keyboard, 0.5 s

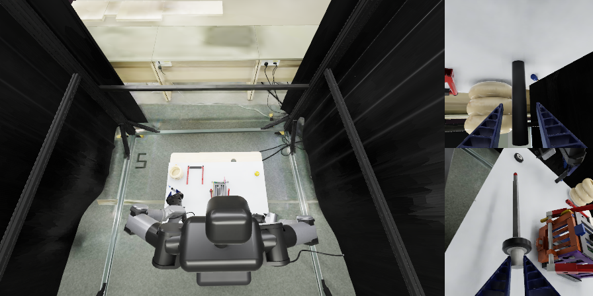R 81 1366 94, -87 47 17, -18 -61 78, 16. L -363 1376 265, -29 71 64, -91 0 -42, 41. Camera 1440, 1 91 42, 100 -1 0

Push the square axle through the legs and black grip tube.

R> x16 L> a2 f7 w6 x1
